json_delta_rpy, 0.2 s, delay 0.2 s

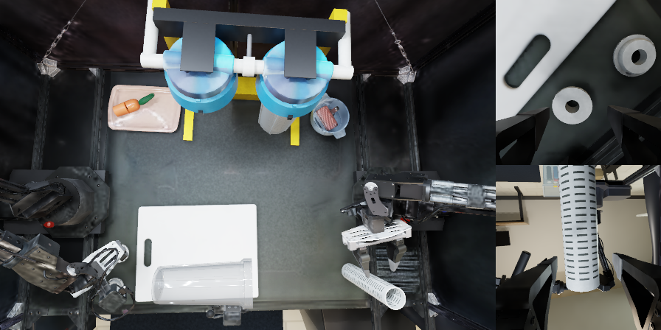R -167 -351 196, -91 -19 -38, 20 -98 1, 60. L -162 334 51, -4 -3 -100, -68 73 1, 61. Camera -7 0 856, 14 -5 -99, -1 -100 5

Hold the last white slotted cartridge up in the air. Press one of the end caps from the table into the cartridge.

{"right": {"grip": 1.00}, "left": {"position": {"x": 1.2, "y": 0.7, "z": -0.3}, "rotation": {"roll": -0.2, "pitch": 0.0, "yaw": -0.1}}}
